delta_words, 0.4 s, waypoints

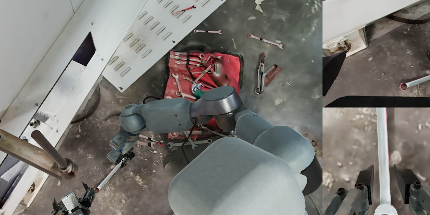R -169 1566 389, -25 91 -32, -78 1 63, 29. L -310 1345 248, -44 59 68, 85 1 53, 101. Camera 1587, 0 93 38, 100 0 0

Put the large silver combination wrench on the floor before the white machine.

R down 2 away 1 tipaway 0 open 17
